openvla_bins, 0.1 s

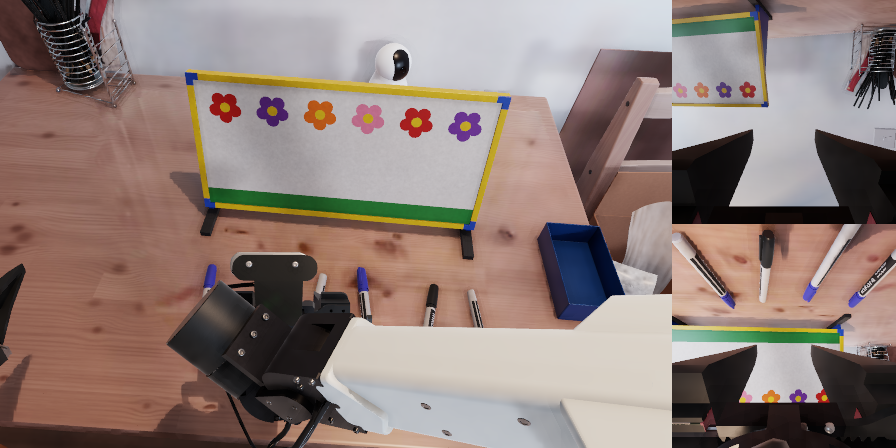R -52 88 543, -3 -21 98, -100 -1 -3, 52. L -331 44 452, 27 -59 76, -96 -24 14, 50. Camera 586, 3 -65 -76

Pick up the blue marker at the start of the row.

120 127 130 124 128 127 137 127 128 128 127 130 129 127
